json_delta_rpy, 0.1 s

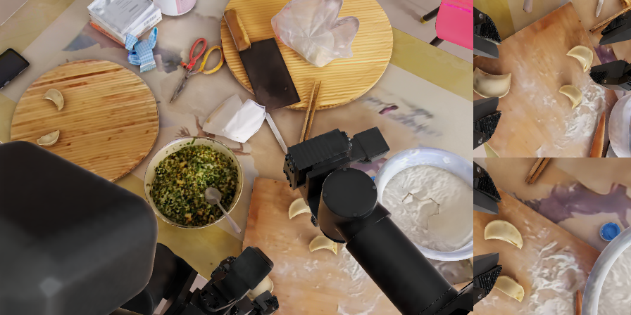R 398 -199 89, 6 -6 -100, -79 -61 -1, 51. L 213 -139 89, 48 -29 -82, -51 -86 0, 51. Camera 52 -149 995, 40 11 -91, 28 -96 0

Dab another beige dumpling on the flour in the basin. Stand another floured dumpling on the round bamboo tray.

{"right": {"grip": 0.63}, "left": {"position": {"x": -0.3, "y": -0.2, "z": -0.1}, "grip": 0.63}}
